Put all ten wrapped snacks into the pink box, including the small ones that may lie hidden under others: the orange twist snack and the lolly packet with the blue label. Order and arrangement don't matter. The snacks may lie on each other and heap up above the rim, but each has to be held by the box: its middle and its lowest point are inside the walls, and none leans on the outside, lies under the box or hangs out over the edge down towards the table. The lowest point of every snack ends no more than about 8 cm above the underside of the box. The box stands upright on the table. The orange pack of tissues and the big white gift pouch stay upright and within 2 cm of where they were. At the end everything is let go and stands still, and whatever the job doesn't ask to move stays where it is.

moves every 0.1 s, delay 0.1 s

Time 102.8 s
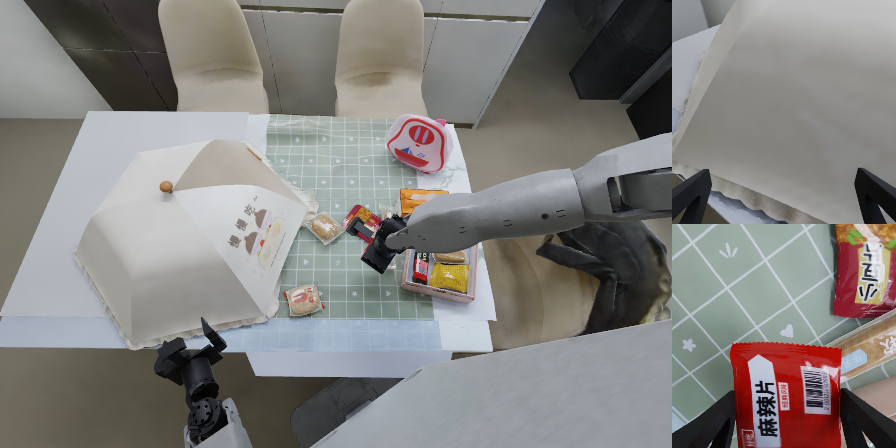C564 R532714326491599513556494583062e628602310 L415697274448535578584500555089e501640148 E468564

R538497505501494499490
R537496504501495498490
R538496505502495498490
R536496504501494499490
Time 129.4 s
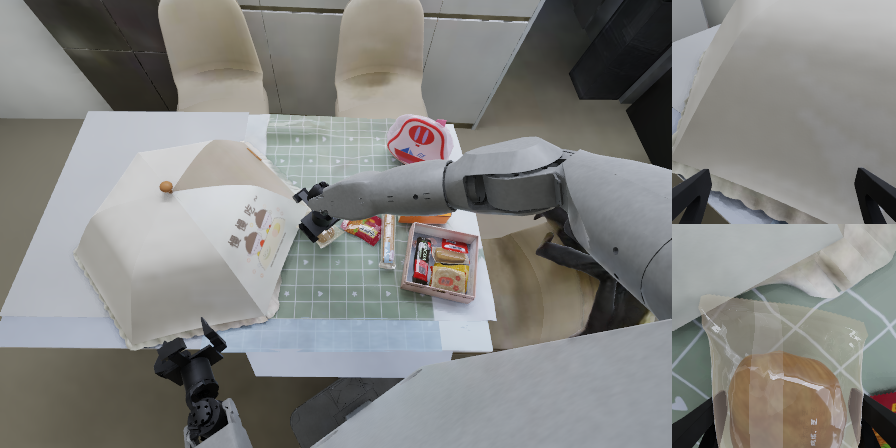C564 R490726353489599508573502569074e582613318 L415697274448535578584500555089e502640148 E468564

R520455507501495500490
R530472499500494500490
R535482495500494499490
R539492491499495498490e533479506
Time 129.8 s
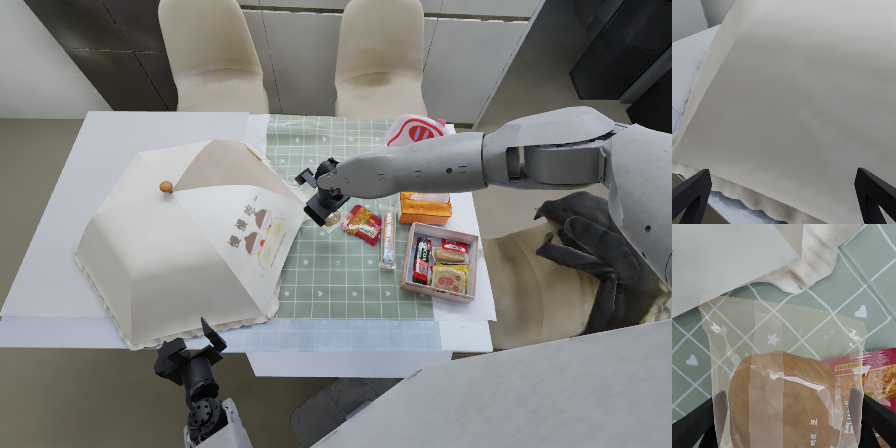C564 R497709356488599510568501574074e595604324 L415697274448535578584500555089e502640148 E468564

R538496492500495499490e531480504
R538496494500494500490
R521492503501497501490
R524494502501498500490
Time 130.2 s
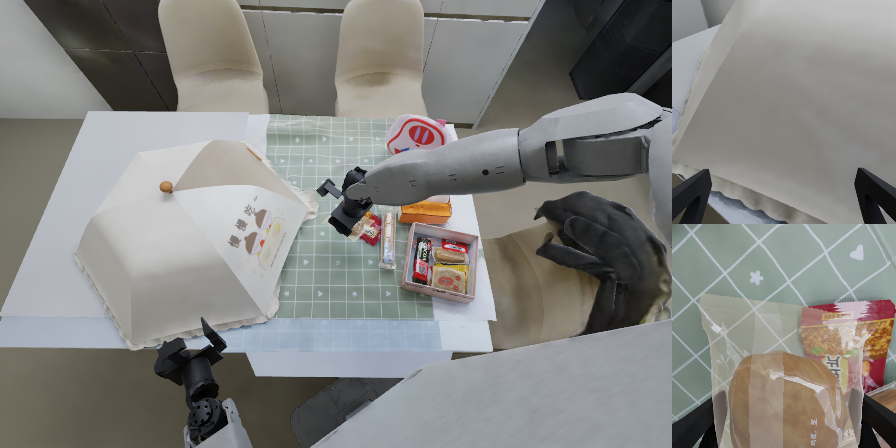C564 R512710350489599507562502579074e607598324 L415697274448535578584500555089e502640148 E468564

R530496496501496500490
R535497490500494500490
R526497497500497499490
R527497500500498499490
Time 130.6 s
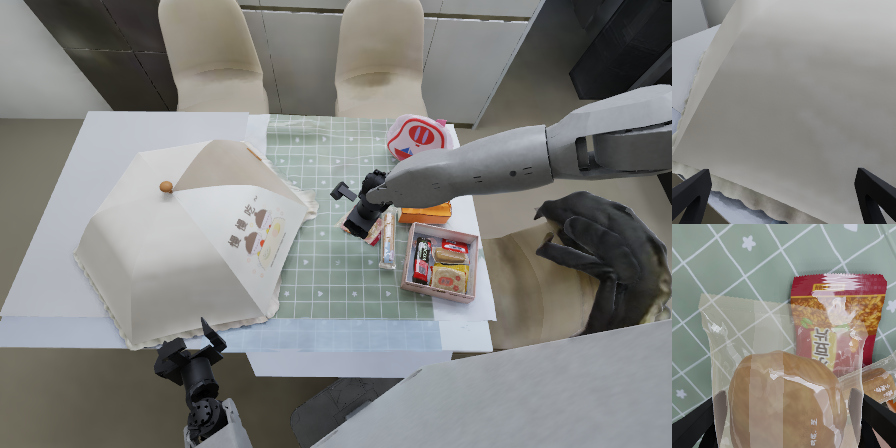C564 R522709347487599507556502583074e616594323 L415697274448535578584500555089e502640148 E468564

R530497496500496499490
R536497490500494499490e530491488
R525498494500497499490e521496489
R529500495500498499490
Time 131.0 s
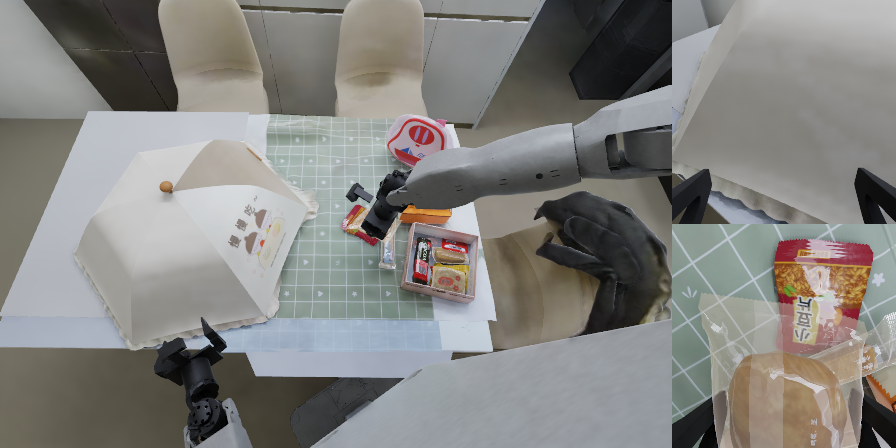C564 R532707347487599508552500586074e624590321 L415697274448535578584500555089e502640148 E468564

R536502490499496499490
R538499488499494499490
R527498496500497499490
R527497498501498499490e519493489
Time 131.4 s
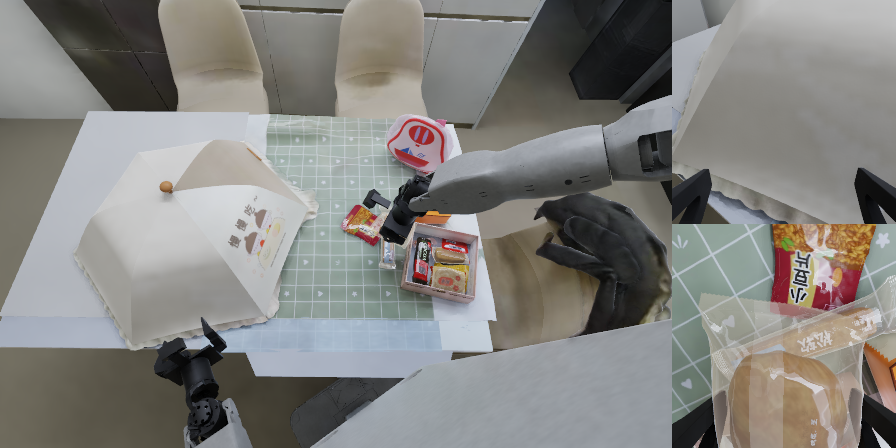C564 R543708343487599505546501589074e632587318 L415697274448535578584500555089e502640148 E468564

R530497495500496500490e523492486
R539500487499495499490
R531503489499497498490
R530500494500497498490
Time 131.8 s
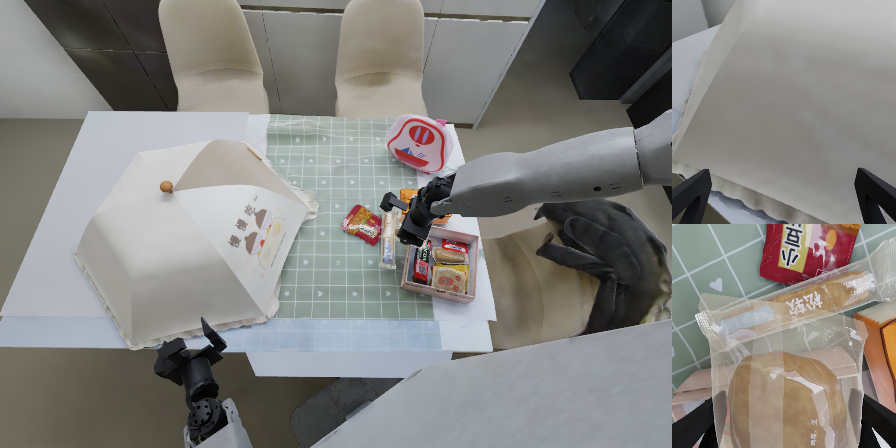C564 R554708341486599505541501591074e640583314 L415697274448535578584500555089e502640148 E468564

R530496496500496500490
R535496493500495500490
R526497497e516491488
R528497498501498498490e516492487
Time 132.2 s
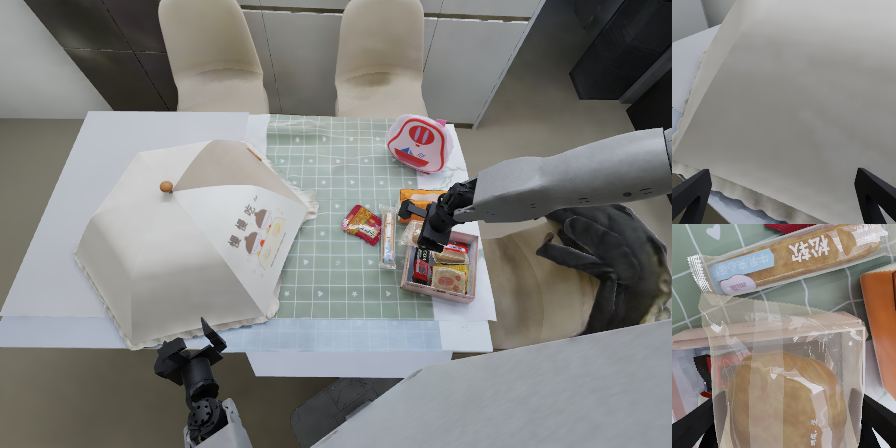C564 R565708338485599504535501594074e646578311 L415697274448535578584500555089e502640148 E468564

R534499492500496499490
R542503483498495499490
R530501490499497498490
R525505498500497498490
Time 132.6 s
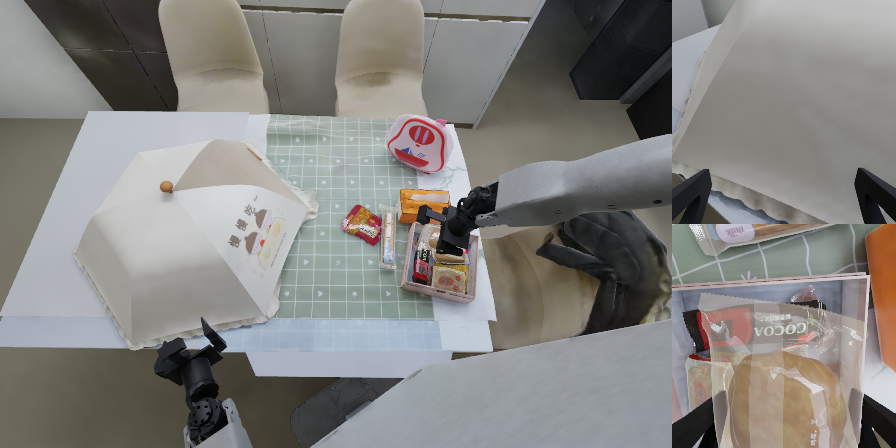C564 R577709334486599503530502595074e652575307 L415697274448535578584500555089e501640148 E468564

R526512498500495499490
R525516494500495500490
R518510496e505502493
R509512496e501509494
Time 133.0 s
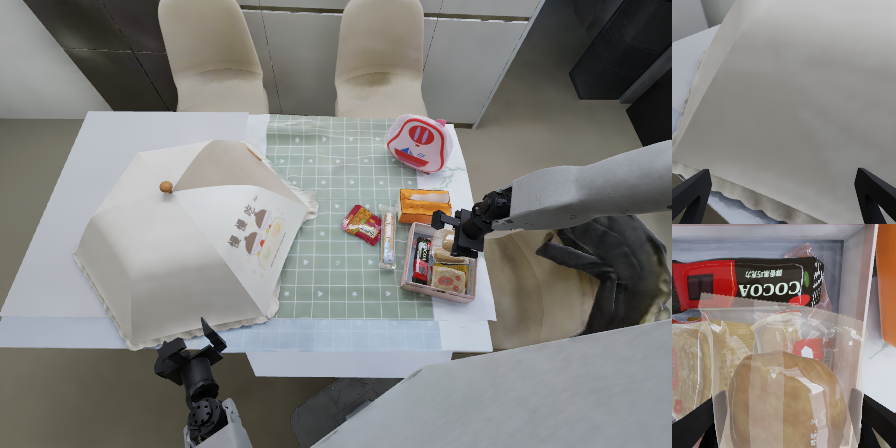C564 R586713334485599504524500597074e654574305 L415697274448535578584500555089e502640148 E468564

R504516498
R504519493
R502516494
R500511499
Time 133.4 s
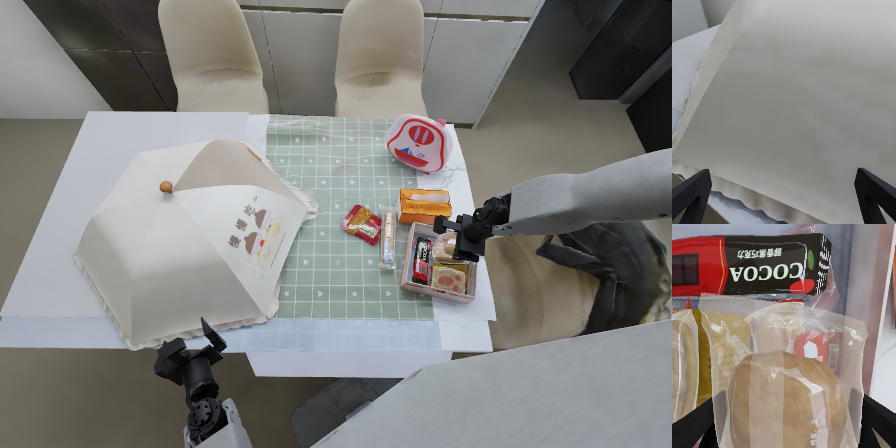C564 R588719333486599503524500597074e654577304 L415697274448535578584500555089e502640148 E468564

R500508501
R500506500
R500506500
R501507500
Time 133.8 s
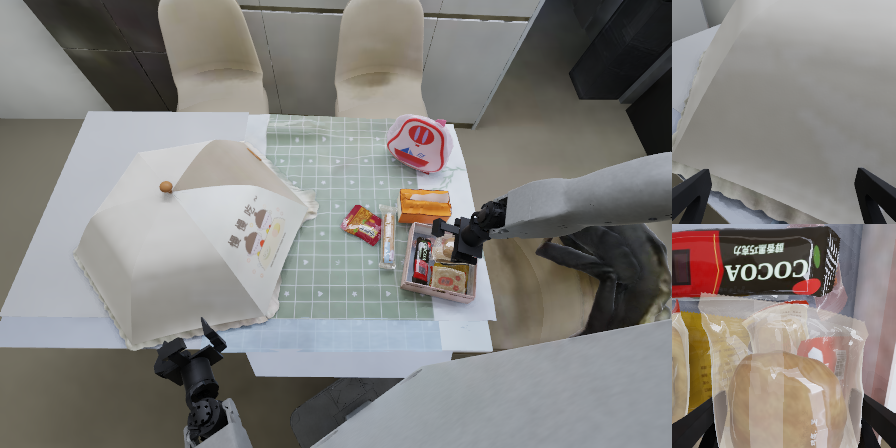C564 R587722334486599503524500597074e652580304 L415697274448535578584500555089e502640148 E468564

R501507500
R501504498
hold
hold
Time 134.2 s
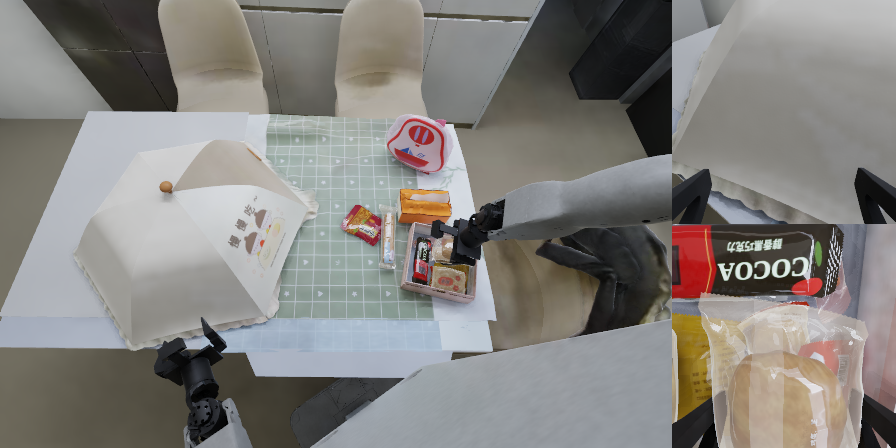C564 R588725334486599503525500597074e651582304 L415697274448535578584500555089e502640148 E468564

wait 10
R500498501
hold
hold
hold
hold
hold
hold
hold
hold
hold
R500499500500500500514
R500499500500500500508
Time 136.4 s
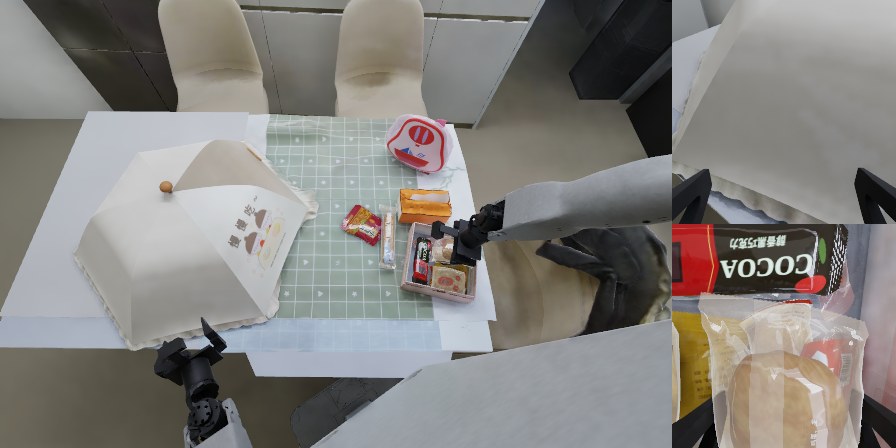C564 R588725333486599503524500597074e651582304 L415697274448535578584500555089e502640148 E468564

R500498500500500500507
hold
hold
hold
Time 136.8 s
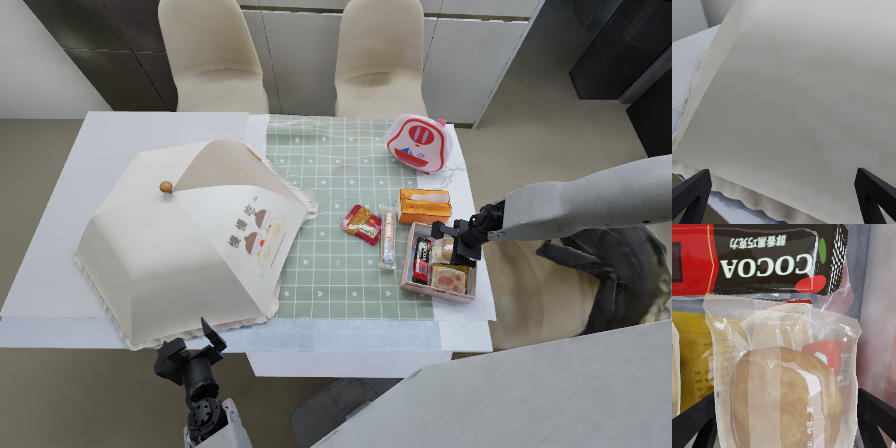C564 R588725333486599503524500597081e651581304 L415697274448535578584500555089e502640148 E468564

R494478503
R488457506
R478463513501492500463
R473479525502486499463
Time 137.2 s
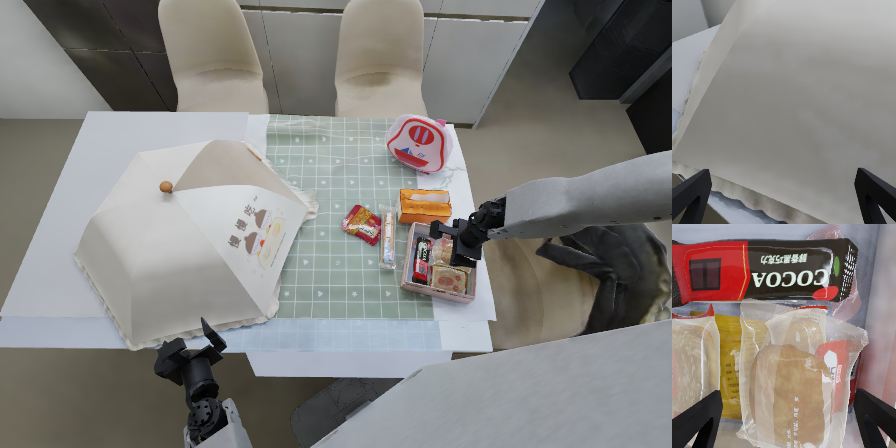C564 R585717331487599500521502598074e652579304 L415697274448535578584500555089e502640148 E468564

R480493519502490499478
R471498512501489500500
R469501513500484499500
R477502510500489499500
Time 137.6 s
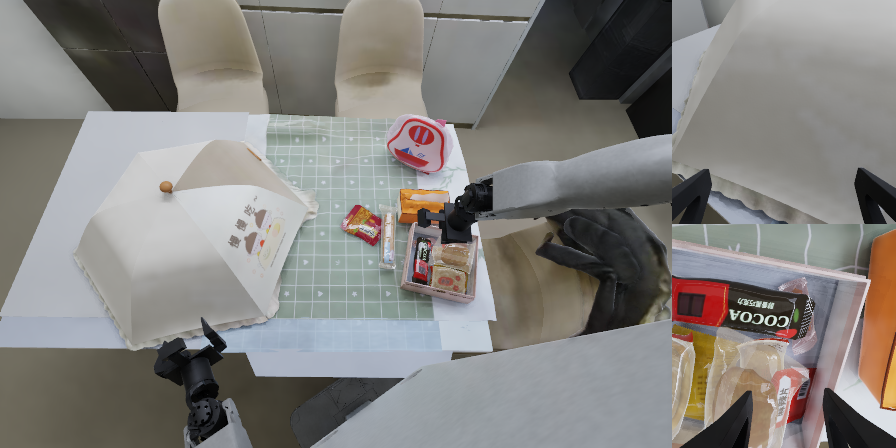C564 R577714340489599501503500600043e649579308 L415697274448535578584500555089e502640148 E468564

R473499516502490500500
R469499519502485499500
R478499514501489500500e486510506
R473498516501489501500e484512506
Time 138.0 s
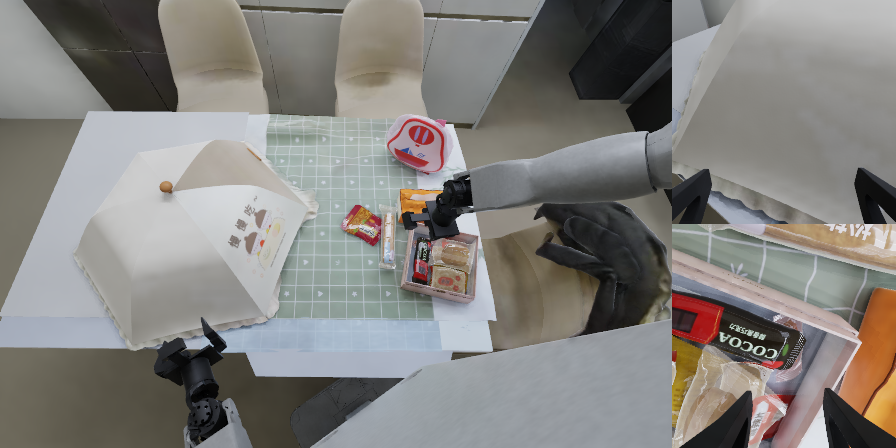C564 R568715345492600500485499599043e642584312 L415697274448535578584500555089e502640148 E468564

R470501514500484499500
R483504506500489498500
R474501510501489500500
R466498516501484500500
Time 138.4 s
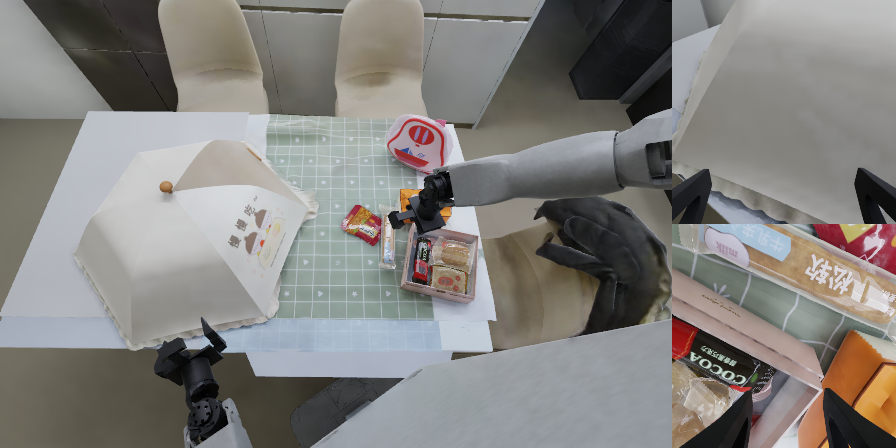C564 R560717348494600498467500595043e635588315 L415697274448535578584500555089e502640148 E468564

R476497518501489500500
R472497516501489500500e481510506
R469500514500484499500e476513506
R478501512501490500500
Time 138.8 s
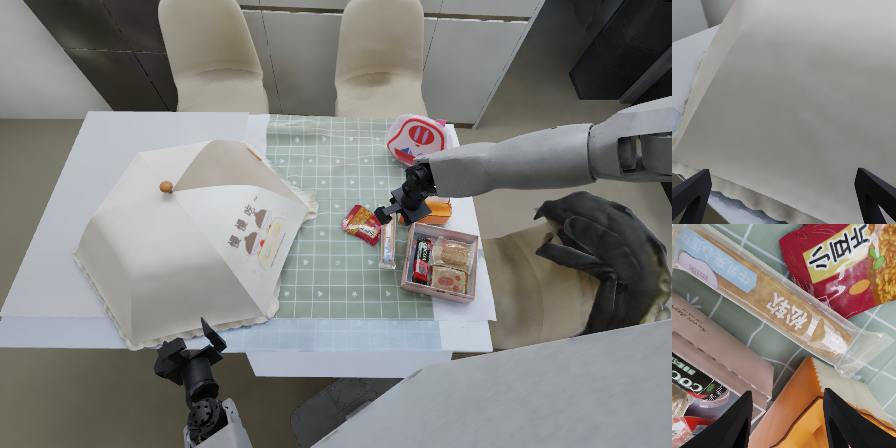C564 R550715356496600499450499587043e627591319 L415697274448535578584500555089e502640148 E468564

R476503506500489499500
R471502510500484498500
R480500513501489499500
R472495516502490502500e480508503
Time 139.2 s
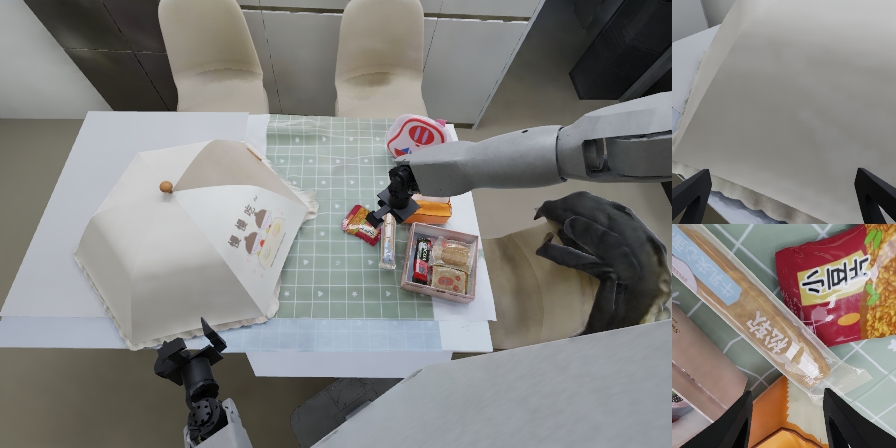C564 R544719358500600498435502576043e619595321 L415697274448535578584500555089e502640148 E468564

R474499513501488500500e479510502
R480504510500489498500
R489506500499493499500
R491506501500495500500
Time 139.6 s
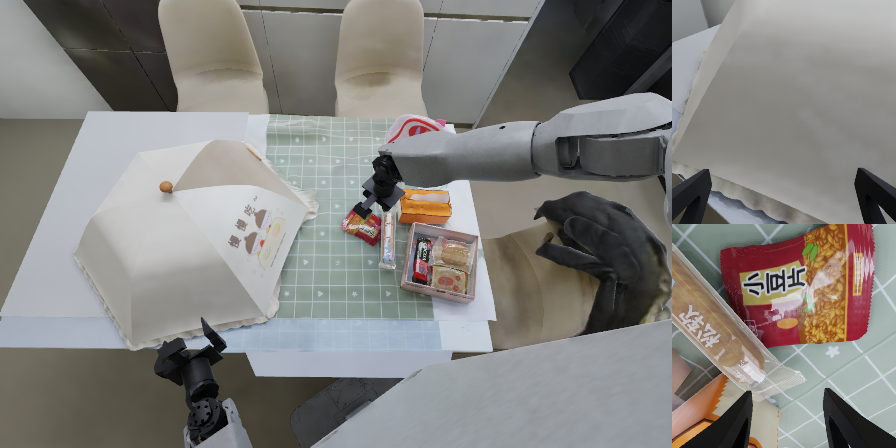C564 R534718365500600500425500566043e611598323 L415697274448535578584500555089e502640148 E468564

R493508502500495500500
R494509504500495500500
R495507502500496500500e491508496
R493505502500497500500e493508496
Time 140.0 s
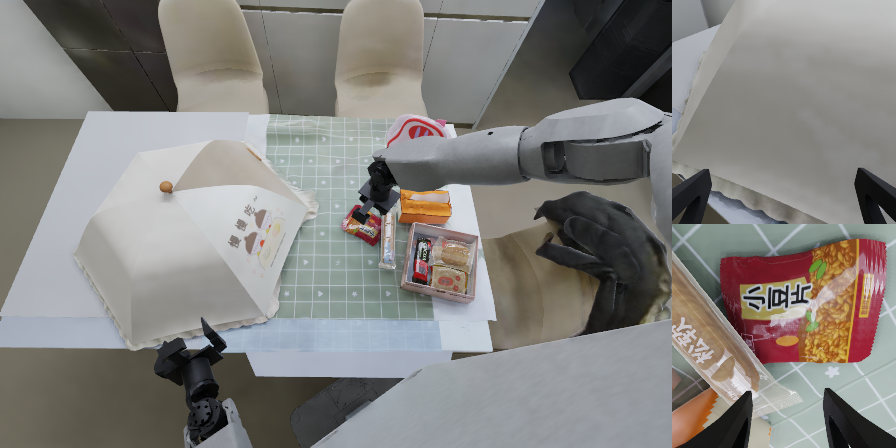C564 R533721366500600499421501561043e607600323 L415697274448535578584500555089e502640148 E468564

R493505501500497500500
R497509497499497499500
R498509497499497499500
R498505499
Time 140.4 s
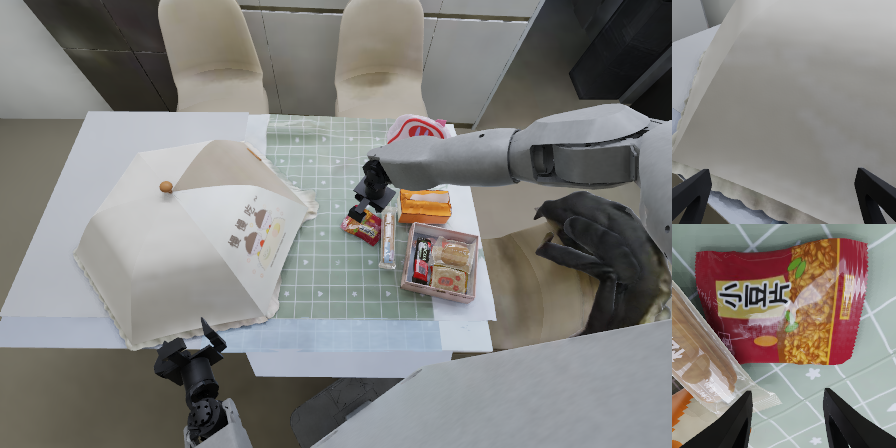C564 R530723368500600500418500558043e604602323 L415697274448535578584500555089e502640148 E468564

R498501498
hold
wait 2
R499515498500499500500
R498529496
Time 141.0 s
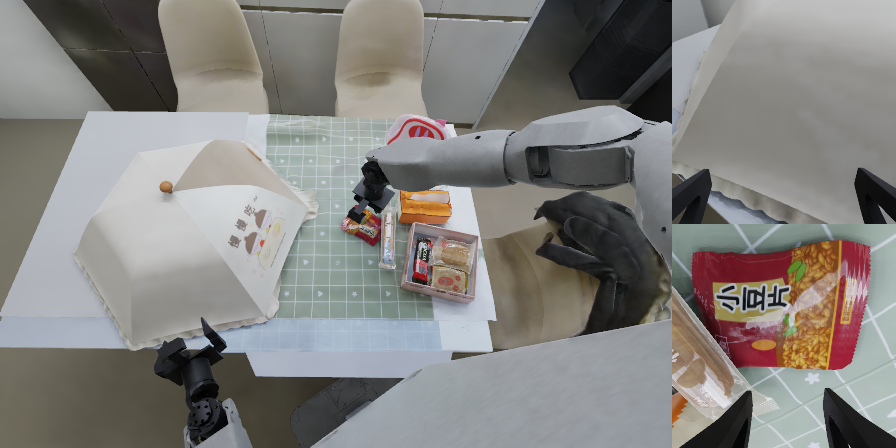C564 R529724368500600500418500557043e602604322 L415697274448535578584500555089e502640148 E468564

R497538492500498500500
R497527489
R497513493
R491502492499508501500
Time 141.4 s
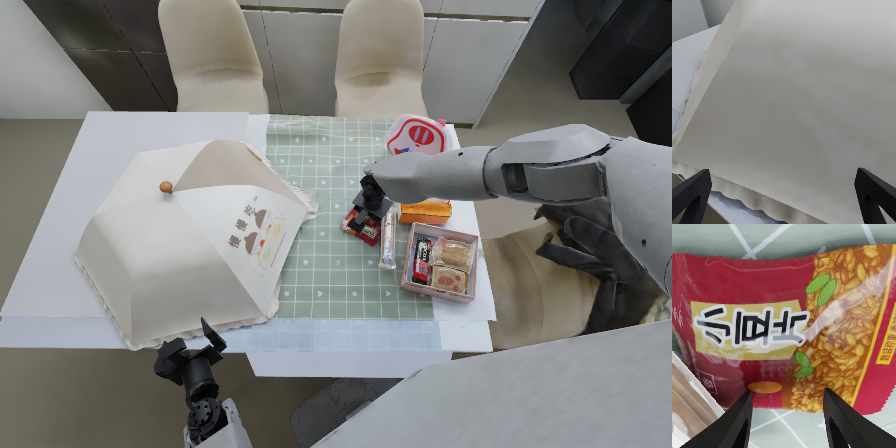C564 R530736366502600500417501555043e596609319 L415697274448535578584500555089e502640148 E468564

R486500486500516501500e500510490
R487501482500518500500e502511488
R487504474498517500500
R488504473498517500500
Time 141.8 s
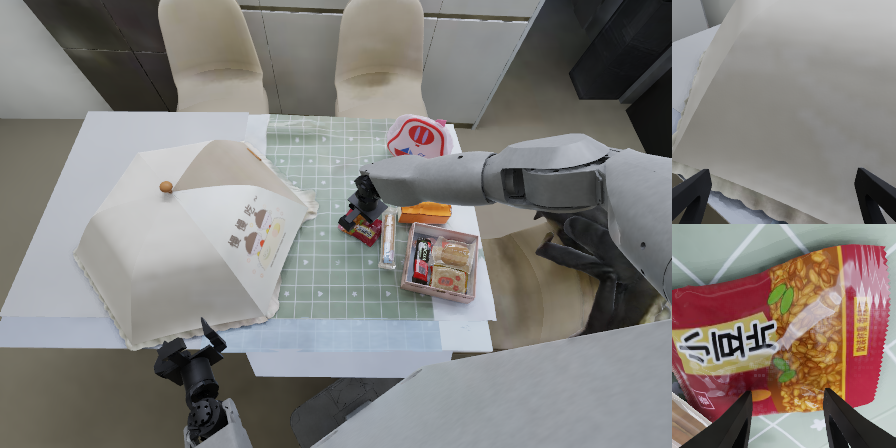C564 R525735364501600502431499572043e595612317 L415697274448535578584500555089e502640148 E468564

R487502476498517501500
R486502477498518501500
R487503478499518500500
R491492483504510503506
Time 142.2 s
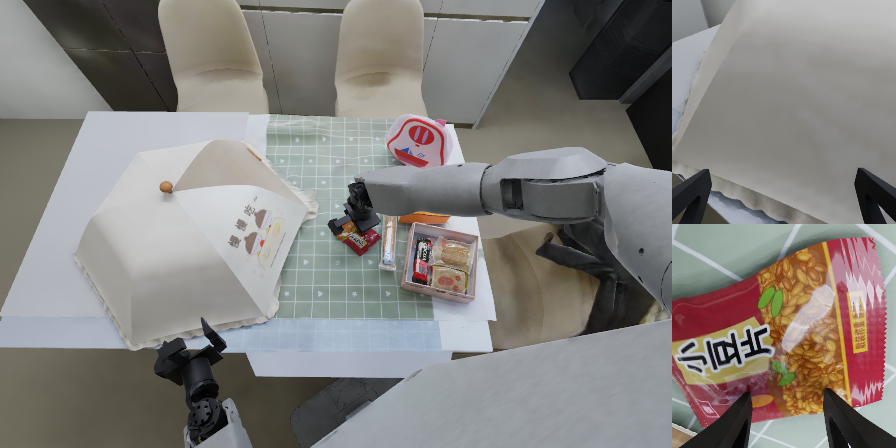C564 R521736357501600501452500588043e596615313 L415697274448535578584500555089e502640148 E468564

R495480487509503505506
R500481487513500506500
R508486494516502506500
R510493489516502506500
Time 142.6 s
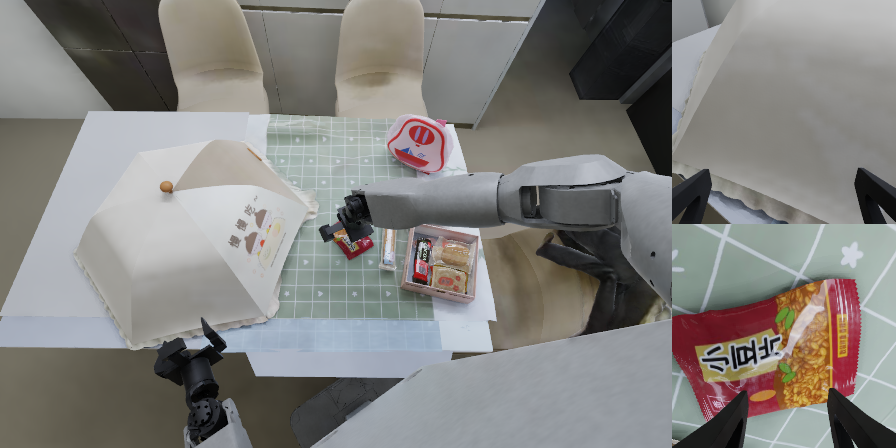C564 R515729352492598516458482589048e604616310 L415697274448535578584500555089e502640148 E468564

R507497482515501506500
R505499479515501506500
R503500479515501507500e520514468
R503500479515501507500e517516466
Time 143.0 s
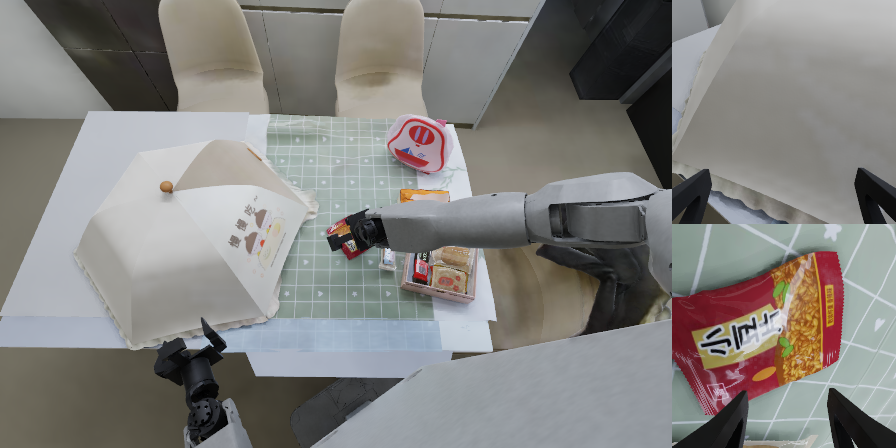C564 R518727350485590540463457582048e614619302 L415697274448535578584500555089e502640148 E468564

R504501479517502507500
R504503474516502507500
R503505472514501506500
R501503476515501506500
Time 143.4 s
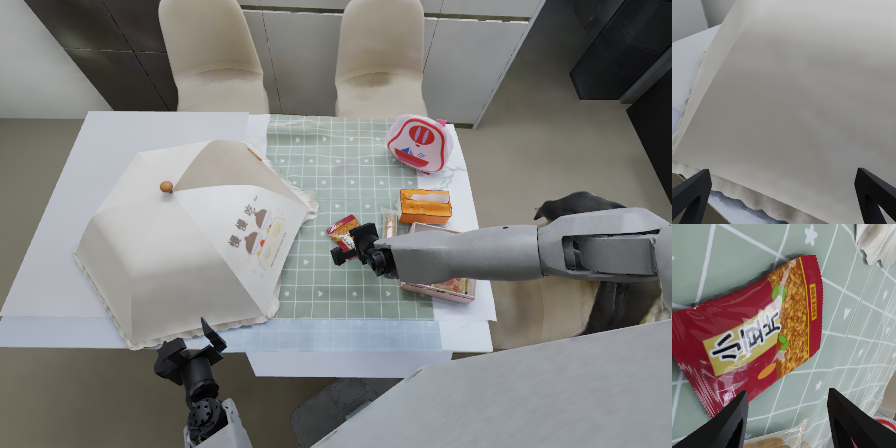C564 R519726345477575562471434569048e619625290 L415697274448535578584500555089e502640148 E468564

R501500481516502507500
R501501480515502507500
R502504479513501506500
R502505484507501504500e497511470
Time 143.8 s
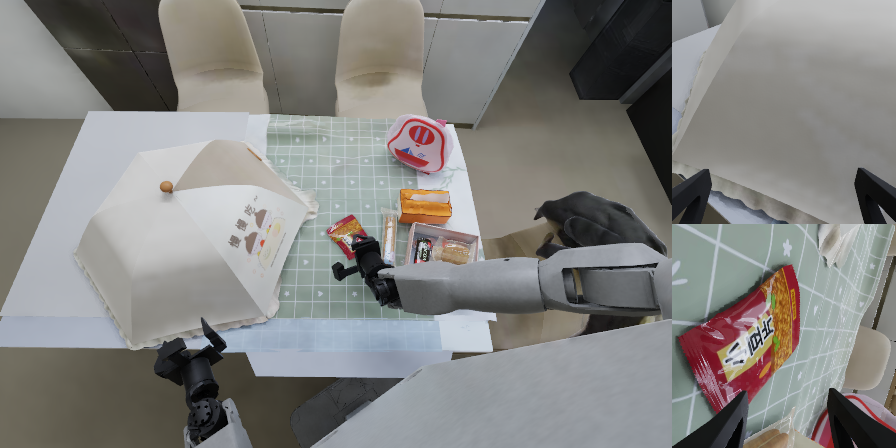C564 R518724339472554579480416550048e620631277 L415697274448535578584500555089e502640148 E468564

R500507488504501502500e496509476
R500506492504501502500
R500507492504500502500
R499504494504500502500
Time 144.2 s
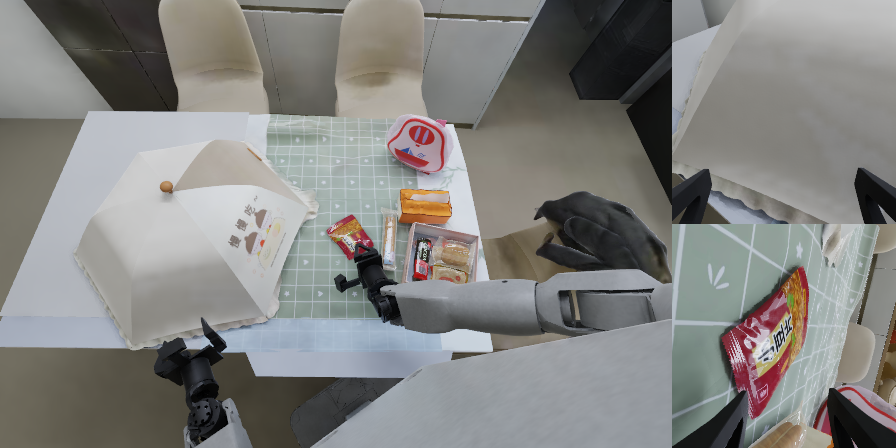C564 R519727335471547583483412544048e618635269 L415697274448535578584500555089e502640148 E468564

R500504495504501502500
R500506493503501502500
R500504494
R499501497
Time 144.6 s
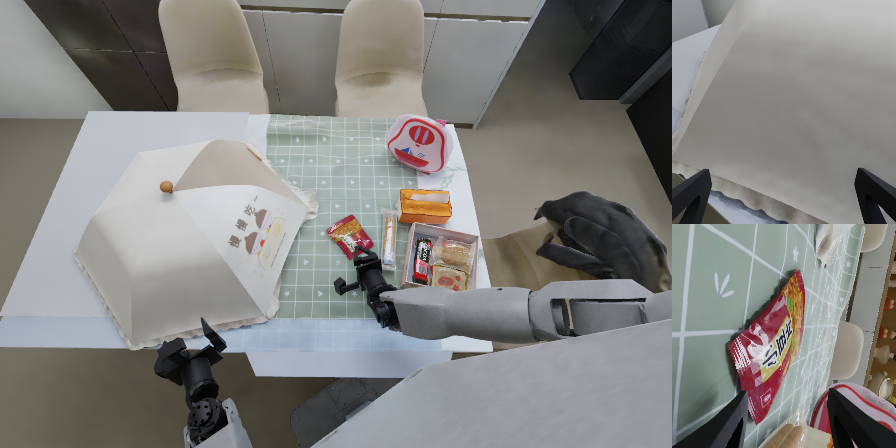C564 R519729334470542586486409539048e616637265 L415697274448535578584500555089e502640148 E468564

hold
R499497501
R499497501
R500497501
R500498501
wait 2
R500498500
hold
R502501500
R504503501
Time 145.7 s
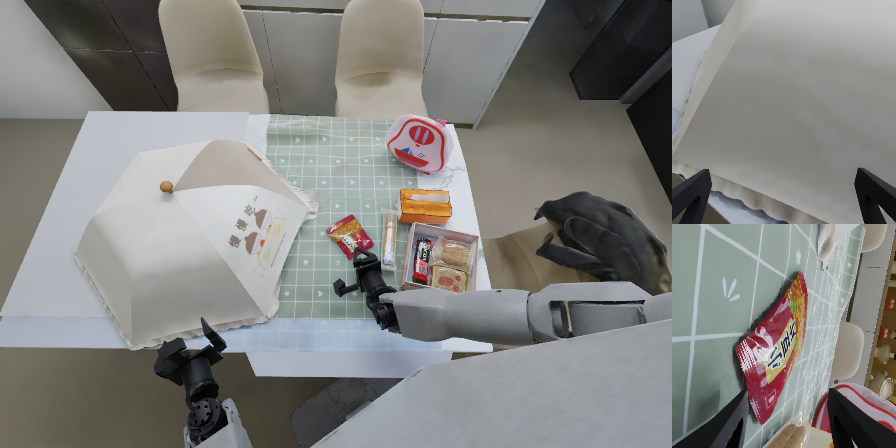C564 R519729333470541586487409539048e615637265 L415697274448535578584500555089e502640148 E468564

R506504501
R507505501
R506505500
R504504499
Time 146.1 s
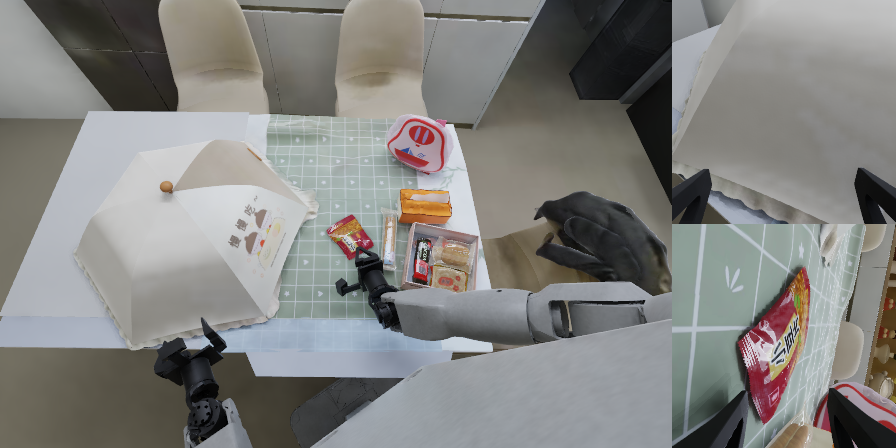C564 R520731334469541586487409539048e615637265 L415697274448535578584500555089e502640148 E468564

R502503499
R500502498
R500502498
R500502499
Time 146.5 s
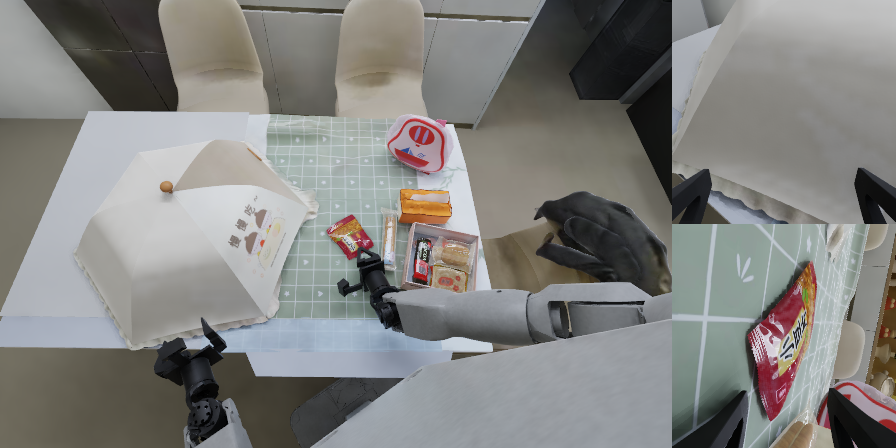C564 R521732334470541586486409539048e615637264 L415697274448535578584500555089e502640148 E468564

R500503499e498501493
R500502499e498501492
R500503497
R500505494
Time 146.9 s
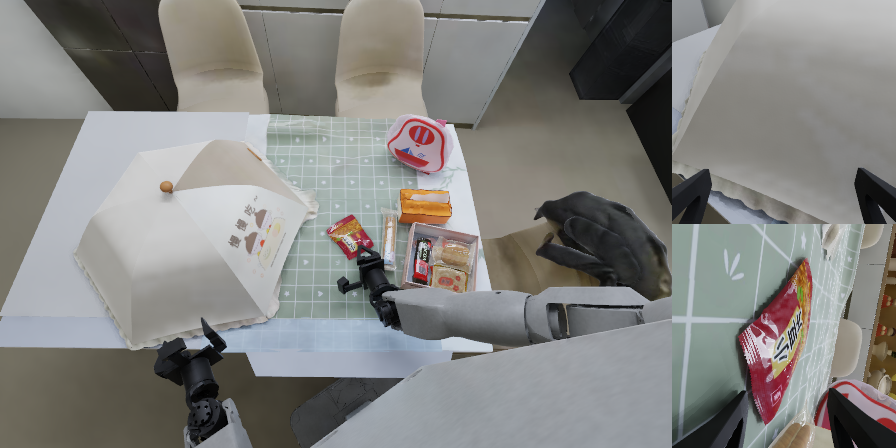C564 R521732336470540587487408537048e614638263 L415697274448535578584500555089e502640148 E468564

R500504496
R500504497
R500505497
R500500500500500500500
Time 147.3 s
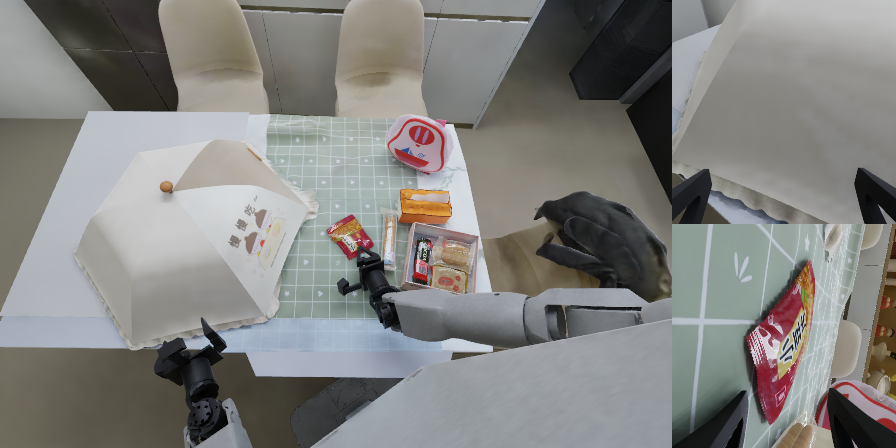C564 R521732335470539587487408536048e614638262 L415697274448535578584500555089e502640148 E468564

hold
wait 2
R499503501
R498505504
R498505505
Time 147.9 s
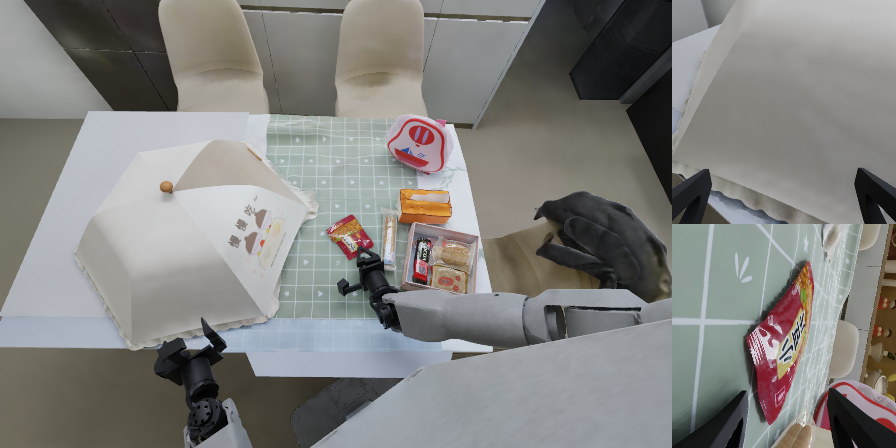C564 R521732335469537587487407535048e613638262 L415697274448535578584500555089e502640148 E468564

R500507504
R500507505497501499500
R500506505496501499500
R499506507496501499500
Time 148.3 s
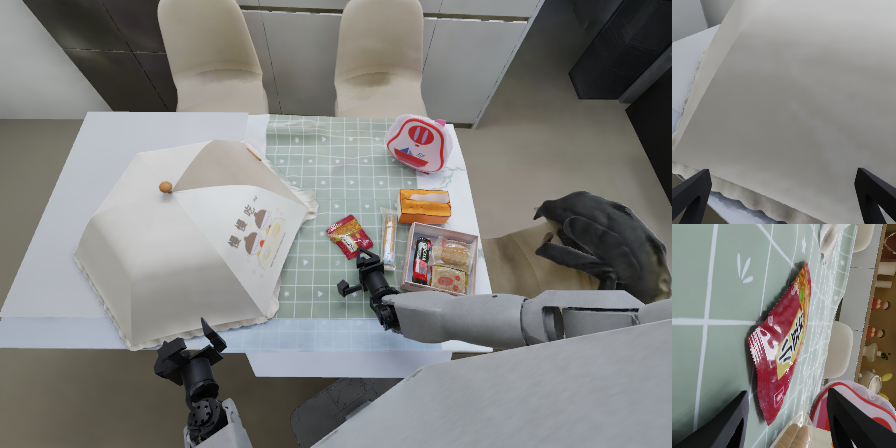C564 R521732335468535588486406533048e613639262 L415697274448535578584500555089e502640148 E468564

R499505507496501500500
R500504506496501500500
R501504507496501499500
R501504506496501499460
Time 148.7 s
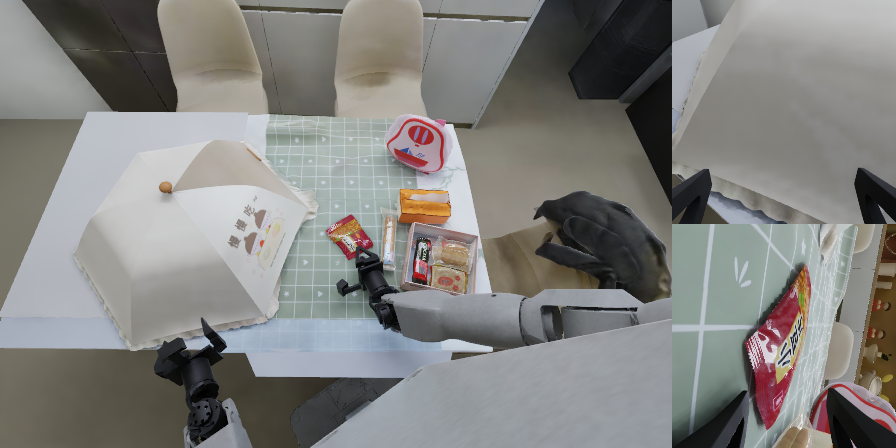C564 R520732336468536588486407533047e612639262 L415697274448535578584500555089e502640148 E468564

R501504505496501499460e498500498
R501498506500501500467e498500497
R500497501501501501487
R498499496
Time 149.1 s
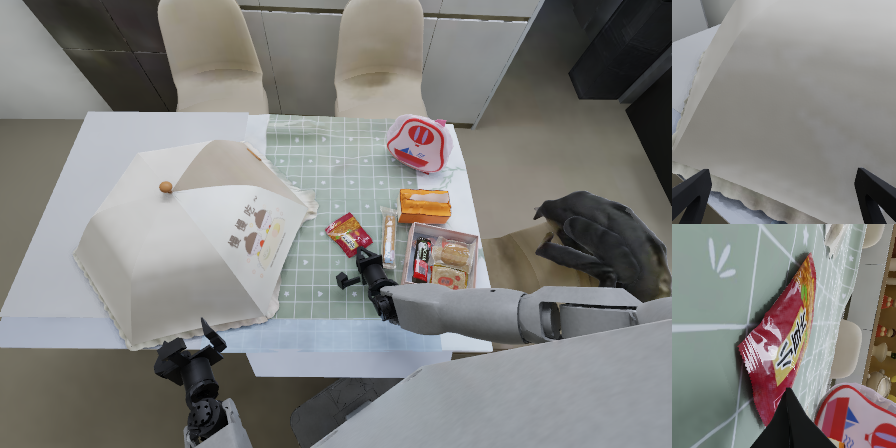C564 R520733340470539587486408537000e612639263 L415697274448535578584500555089e502640148 E468564

R500499498
R501498501
hold
R501499502
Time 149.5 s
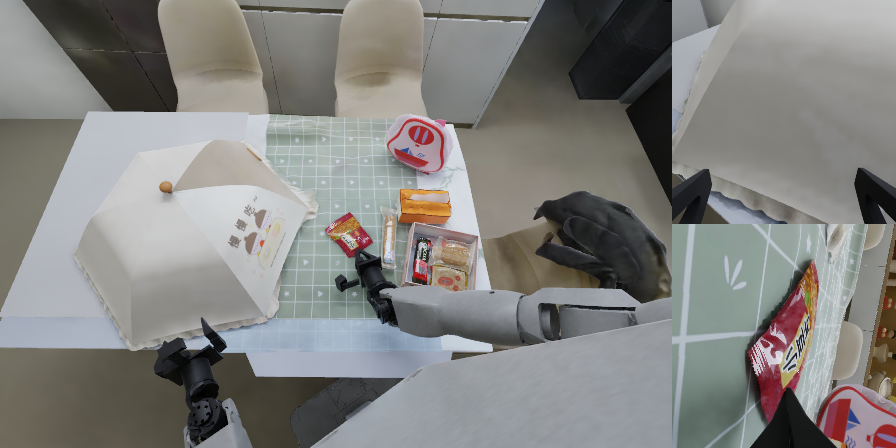C564 R520734338470539587487408537000e611639263 L415697274448535578584500555089e502640148 E468564

R499500503
R498500504
R500500500
R500500500
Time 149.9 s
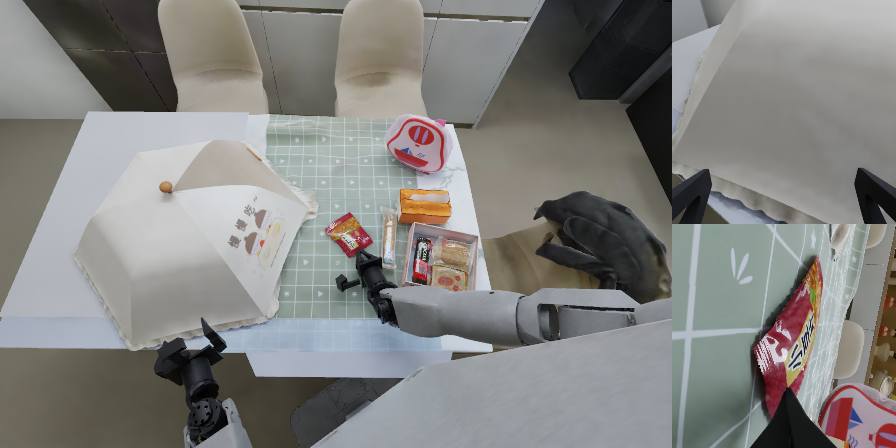C564 R520735338470540587487408537000e611639262 L415697274448535578584500555089e502640148 E468564

hold
R499498502
R499498502
R499498502
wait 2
R500495499499500500540
R499490497499500499540
R498487495499500499540
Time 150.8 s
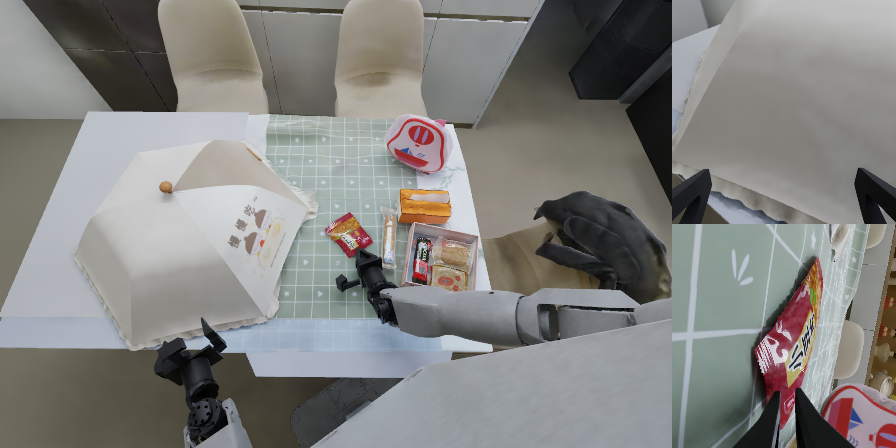C564 R520734338470540587487408538019e611639262 L415697274448535578584500555089e502640148 E468564

R497488493499500500520
R500492491499500499507
R499494489
R500497492
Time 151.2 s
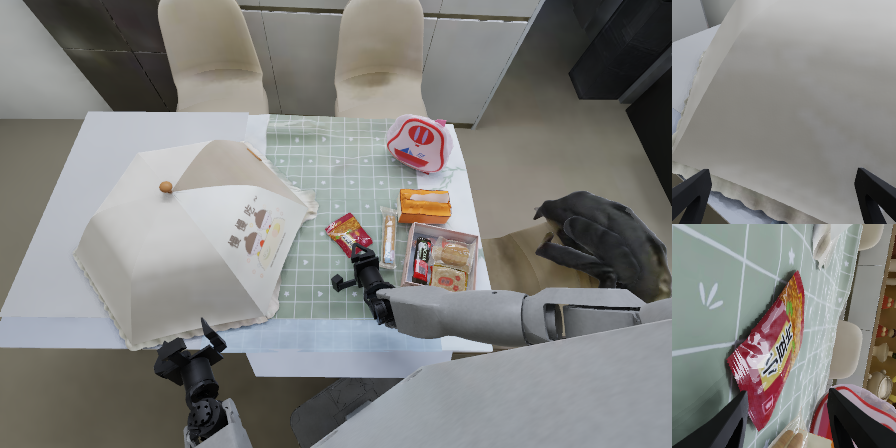C564 R517729336470541586487409538049e613639262 L415697274448535578584500555089e502640148 E468564

R500498496
R502499499
R502499499
hold
